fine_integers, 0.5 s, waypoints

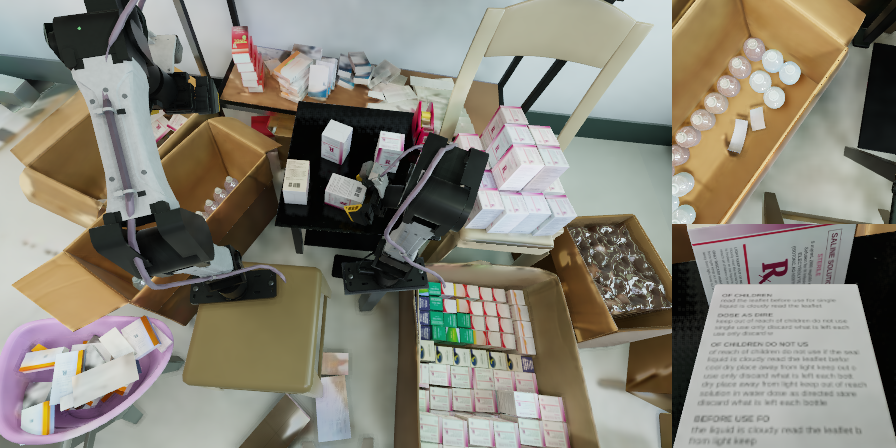R 209 -126 64, 38 83 -41, 91 -42 -2, 94. L 278 222 315, 47 -2 -88, 0 -100 2, 94. Camera -202 -8 790, 41 -8 -91, -9 -99 4
20902,-12639,6351,-18878,-11845,-12100,9366,27772,22249,31452,30261,16,7604,9400

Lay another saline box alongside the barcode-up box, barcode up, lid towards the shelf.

20061,-13864,6844,-18921,-11860,-11999,9400,27768,22242,31460,30257,17,7605,9400
